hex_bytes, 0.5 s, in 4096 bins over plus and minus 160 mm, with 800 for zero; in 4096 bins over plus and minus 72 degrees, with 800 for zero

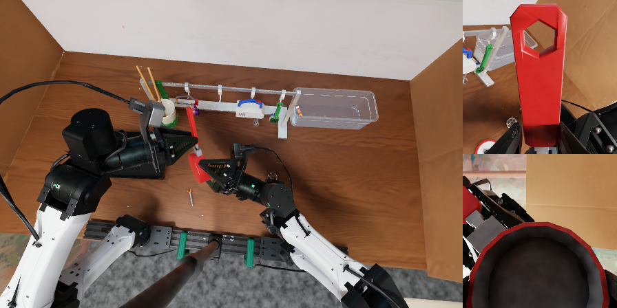R -64 540 161, -92 -25 32, -24 97 7, 76. L -86 473 208, 89 27 37, 46 -55 -70, 22. Camera 871, 1 94 34, 100 -1 0

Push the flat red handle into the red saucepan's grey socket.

8077F67FF8048037FCA1F75B8038147FF800801FFF
